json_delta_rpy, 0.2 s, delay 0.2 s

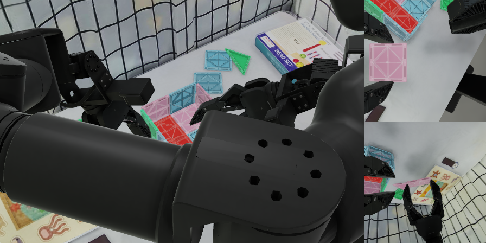R 336 42 191, 50 64 -59, 65 18 74, 29. L 377 158 113, -39 -24 -89, -57 82 3, 74. Camera -108 381 872, 53 -36 -77, -56 -83 0

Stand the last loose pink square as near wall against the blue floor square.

{"right": {"position": {"x": -8.6, "y": 15.4, "z": 2.6}, "rotation": {"roll": -1.1, "pitch": -1.4, "yaw": 2.0}}, "left": {"position": {"x": -5.6, "y": -6.9, "z": 10.8}, "rotation": {"roll": -2.2, "pitch": 2.5, "yaw": -1.4}, "grip": 0.59}}
